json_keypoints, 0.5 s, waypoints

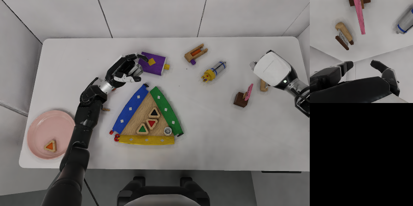R 510 -384 141, 56 -33 -76, 54 84 3, 37, tips -12 123 171, -10 183 169, -14 119 104, -35 126 109, -55 129 107. L 487 52 201, -40 -80 44, 91 -37 15, 56, tips 4 111 177, 2 190 172, 10 120 106, 31 124 110, 49 127 105. Camera 150 -7 849, 32 2 -95, -2 -100 -3
{"right": {"points": [443.0, -345.2, 232.4, 494.3, -408.3, 139.7, 525.0, -360.5, 141.6], "thumb": [-12.2, 123.4, 171.3], "index": [-9.5, 183.2, 168.7], "middle": [-13.7, 119.1, 104.2], "ring": [-34.7, 125.6, 109.1], "little": [-54.6, 129.3, 106.5]}, "left": {"points": [535.4, 148.5, 148.1, 522.1, 38.0, 206.9, 452.2, 66.5, 195.1], "thumb": [3.7, 111.3, 176.6], "index": [1.9, 190.3, 172.4], "middle": [10.4, 120.4, 106.5], "ring": [30.7, 123.8, 110.2], "little": [48.7, 127.5, 104.9]}}

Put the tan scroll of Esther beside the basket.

{"right": {"points": [432.5, -393.7, 171.0, 491.8, -464.6, 90.3, 520.3, -422.4, 90.3], "thumb": [-12.1, 124.4, 171.1], "index": [-9.4, 182.2, 168.6]}, "left": {"points": [535.4, 148.6, 148.2, 525.2, 36.9, 207.6, 449.4, 67.7, 194.8], "thumb": [3.7, 111.5, 176.6], "index": [1.8, 190.0, 172.4]}}
